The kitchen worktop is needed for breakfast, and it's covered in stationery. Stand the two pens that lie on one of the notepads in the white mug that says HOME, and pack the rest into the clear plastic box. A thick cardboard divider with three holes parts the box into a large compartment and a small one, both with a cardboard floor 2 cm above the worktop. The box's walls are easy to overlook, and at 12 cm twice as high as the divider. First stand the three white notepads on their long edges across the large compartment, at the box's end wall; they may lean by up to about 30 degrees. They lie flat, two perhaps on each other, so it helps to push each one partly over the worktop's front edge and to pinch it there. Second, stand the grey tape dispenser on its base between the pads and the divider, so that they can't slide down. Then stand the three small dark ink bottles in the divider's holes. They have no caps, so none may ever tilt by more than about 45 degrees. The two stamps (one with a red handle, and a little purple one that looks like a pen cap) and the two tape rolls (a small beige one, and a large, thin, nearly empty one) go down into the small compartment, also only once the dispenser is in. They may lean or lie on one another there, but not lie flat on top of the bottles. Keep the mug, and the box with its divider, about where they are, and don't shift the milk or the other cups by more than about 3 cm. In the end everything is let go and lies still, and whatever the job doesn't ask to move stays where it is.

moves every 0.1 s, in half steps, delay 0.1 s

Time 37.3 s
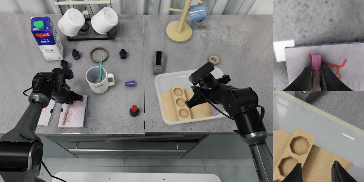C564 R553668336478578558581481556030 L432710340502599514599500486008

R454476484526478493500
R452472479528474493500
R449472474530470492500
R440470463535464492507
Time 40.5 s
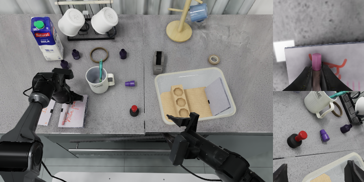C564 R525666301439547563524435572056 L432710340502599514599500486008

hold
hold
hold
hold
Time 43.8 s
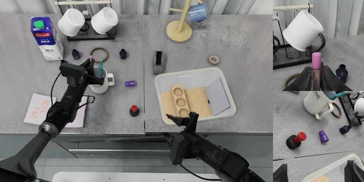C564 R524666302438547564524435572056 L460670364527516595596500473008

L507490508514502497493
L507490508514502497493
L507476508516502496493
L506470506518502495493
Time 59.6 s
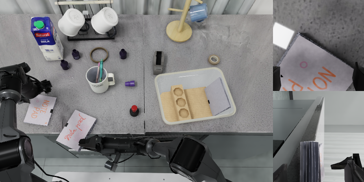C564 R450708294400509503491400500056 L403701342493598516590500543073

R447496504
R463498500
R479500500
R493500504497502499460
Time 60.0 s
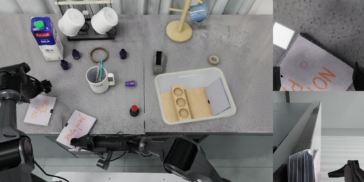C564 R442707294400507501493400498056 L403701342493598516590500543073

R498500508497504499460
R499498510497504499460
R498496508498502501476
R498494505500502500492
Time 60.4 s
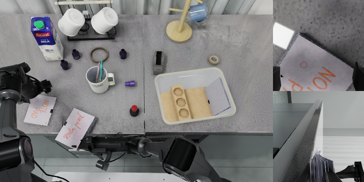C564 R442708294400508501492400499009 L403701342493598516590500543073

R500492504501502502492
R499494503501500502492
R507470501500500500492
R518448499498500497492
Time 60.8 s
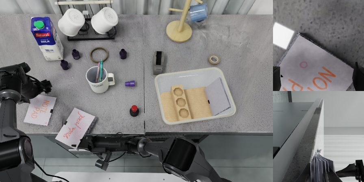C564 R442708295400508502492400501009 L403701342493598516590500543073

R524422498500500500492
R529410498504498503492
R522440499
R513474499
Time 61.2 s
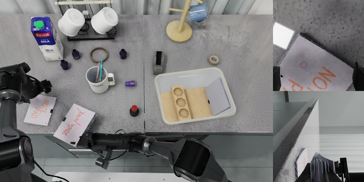C564 R444696295400506502494400500009 L403701342493598516590500543073

R509500500
R507510501
R507508501
R505506502
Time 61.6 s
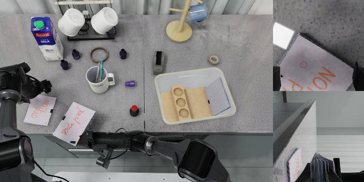C564 R445693294400506501494400500009 L403701342493598516590500543073

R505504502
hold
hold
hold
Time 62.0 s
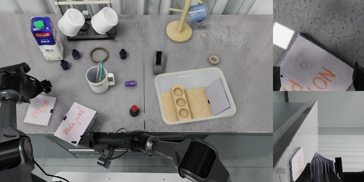C564 R445694294400507501493400500009 L403701342493598516590500543073

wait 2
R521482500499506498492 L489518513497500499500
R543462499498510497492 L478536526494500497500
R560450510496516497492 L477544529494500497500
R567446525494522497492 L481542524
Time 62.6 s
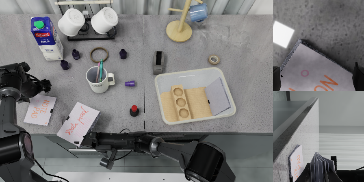C564 R450690294400509504491400499009 L401704344494599514590500543073

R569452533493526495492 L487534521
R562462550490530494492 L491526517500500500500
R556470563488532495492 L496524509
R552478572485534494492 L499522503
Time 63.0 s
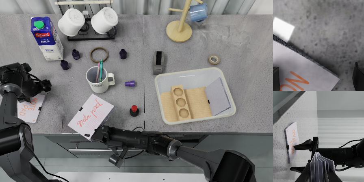C564 R461680299402510517490401502009 L399710346495599511590500543073

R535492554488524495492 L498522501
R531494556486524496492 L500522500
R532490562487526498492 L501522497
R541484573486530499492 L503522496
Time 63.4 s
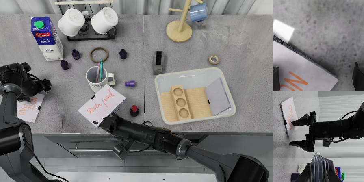C564 R467676308406513531489401509009 L398710347494599512590500543073

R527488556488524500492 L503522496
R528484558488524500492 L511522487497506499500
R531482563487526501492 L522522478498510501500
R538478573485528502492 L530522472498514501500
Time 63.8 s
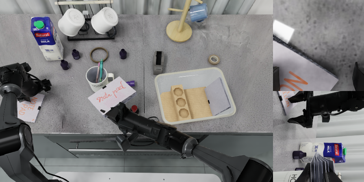C564 R474673317411516543491402516009 L398710347494599514590500543073

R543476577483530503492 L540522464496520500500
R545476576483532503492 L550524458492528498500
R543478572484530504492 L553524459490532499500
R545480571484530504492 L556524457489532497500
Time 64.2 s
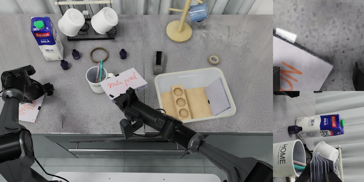C564 R482668329420518557496403525009 L402710344493598516595501531073

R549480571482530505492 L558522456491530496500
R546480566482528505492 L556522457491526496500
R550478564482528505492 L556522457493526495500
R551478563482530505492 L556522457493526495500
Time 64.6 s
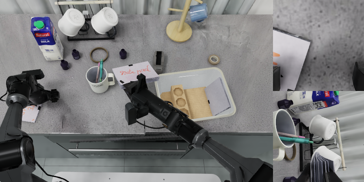C564 R490664339430521568504406534009 L408711340495599516599503515073

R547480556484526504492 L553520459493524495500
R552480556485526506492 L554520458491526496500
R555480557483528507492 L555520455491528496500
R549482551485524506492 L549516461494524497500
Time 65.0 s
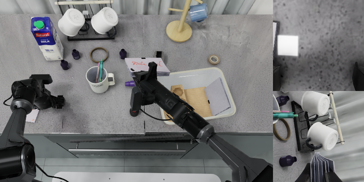C564 R500660348441525576515410541009 L415712335498599514600502501072

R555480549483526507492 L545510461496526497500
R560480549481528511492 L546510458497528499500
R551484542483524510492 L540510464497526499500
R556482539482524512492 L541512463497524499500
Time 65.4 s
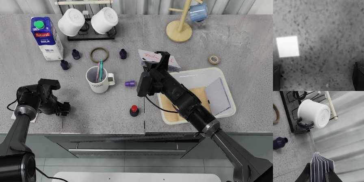C564 R509656355452530582527416546009 L421712329501599513599501487072

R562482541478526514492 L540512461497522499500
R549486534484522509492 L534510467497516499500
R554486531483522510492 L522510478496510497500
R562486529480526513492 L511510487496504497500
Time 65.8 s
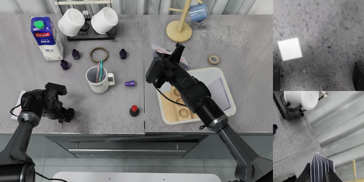C564 R519652360461535585542424550009 L426712325502599513597501477072

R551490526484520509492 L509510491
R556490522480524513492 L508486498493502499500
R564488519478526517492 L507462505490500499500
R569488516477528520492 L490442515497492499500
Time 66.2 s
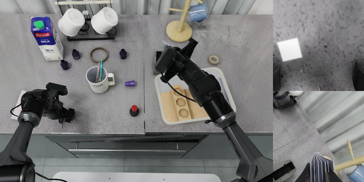C564 R529649363469541586554433551009 L427710325503599513597501476072

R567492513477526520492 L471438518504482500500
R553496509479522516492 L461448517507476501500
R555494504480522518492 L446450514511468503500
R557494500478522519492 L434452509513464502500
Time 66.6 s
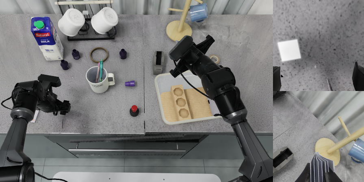C564 R540646363476548585569447549009 L423701329502599516599501483072

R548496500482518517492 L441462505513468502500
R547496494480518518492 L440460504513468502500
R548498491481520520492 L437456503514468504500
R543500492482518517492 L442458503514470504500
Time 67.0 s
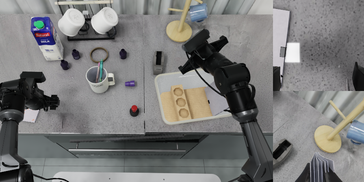C564 R548644361480553582580460546009 L413694330497597522600502501072

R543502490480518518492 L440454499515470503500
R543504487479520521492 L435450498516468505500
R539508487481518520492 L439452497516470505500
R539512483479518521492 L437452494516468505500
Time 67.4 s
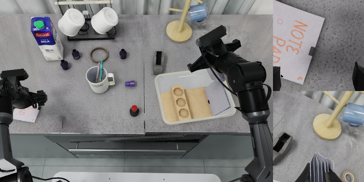C564 R556642358482558579588474539009 L404687330492595529598503518072

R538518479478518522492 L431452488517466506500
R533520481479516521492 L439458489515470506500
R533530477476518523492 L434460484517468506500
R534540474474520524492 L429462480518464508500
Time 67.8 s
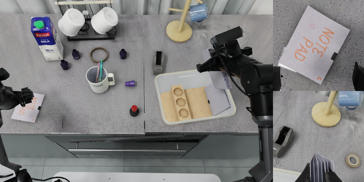C564 R562641353482562576594488532009 L394680327484593534594503535072

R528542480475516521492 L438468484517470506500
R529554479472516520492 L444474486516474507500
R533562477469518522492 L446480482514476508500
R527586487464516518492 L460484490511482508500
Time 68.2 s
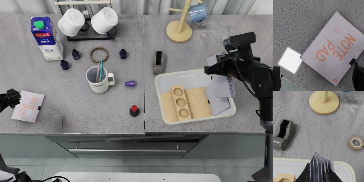C564 R567644348483567572597501522009 L385676322477591535587503549072

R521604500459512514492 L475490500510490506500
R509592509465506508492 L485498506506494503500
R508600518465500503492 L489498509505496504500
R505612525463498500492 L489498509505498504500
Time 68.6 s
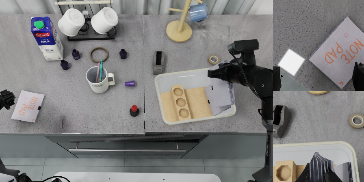C564 R571652346483574565598509515009 L382675321474590536584502554072

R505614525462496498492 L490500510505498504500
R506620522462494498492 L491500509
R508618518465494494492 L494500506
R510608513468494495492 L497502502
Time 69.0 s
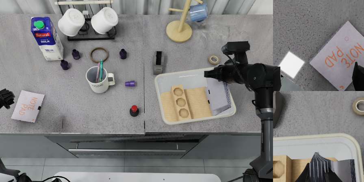C564 R572664349482582555598512514009 L381674322473589538584502555072

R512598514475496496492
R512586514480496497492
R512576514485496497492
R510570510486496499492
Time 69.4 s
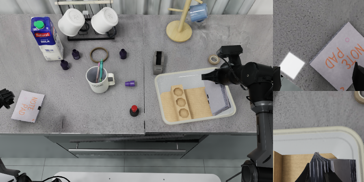C564 R573675351483586549598511514009 L381675322472588538584503555072

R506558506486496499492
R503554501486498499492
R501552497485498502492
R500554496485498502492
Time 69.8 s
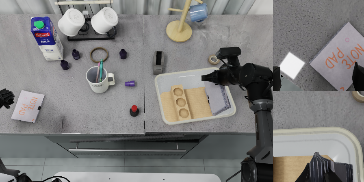C564 R575679352484586548598510515009 L381675322472588538584503555072

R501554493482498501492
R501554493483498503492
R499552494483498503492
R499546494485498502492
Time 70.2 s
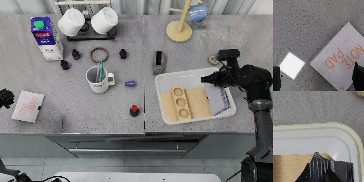C564 R575681351484587547598511514009 L381675322472588538584503555072

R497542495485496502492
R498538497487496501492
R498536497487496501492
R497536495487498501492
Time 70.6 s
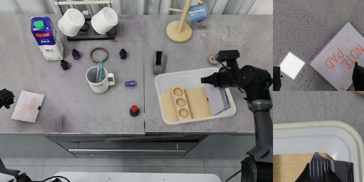C564 R575682351484587547598511514009 L381675322472588538584503555072

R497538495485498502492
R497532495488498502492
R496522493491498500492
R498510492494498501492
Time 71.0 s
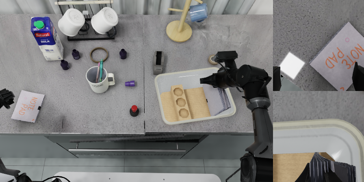C564 R575686352484589543598511514009 L381675322472588538584503555072

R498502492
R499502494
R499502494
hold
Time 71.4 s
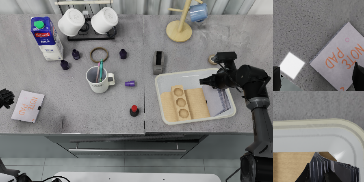C564 R575687351483589542598512514009 L381675322472588538584503555072

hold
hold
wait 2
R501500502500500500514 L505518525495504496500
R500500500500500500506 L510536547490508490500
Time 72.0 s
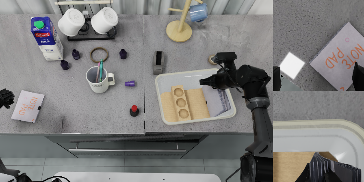C564 R575687351483590541598512514010 L381675322473589537584503555072

L509532545491506491500
L507514528495504496500
L506496510
R505488502 L512506530497504495507
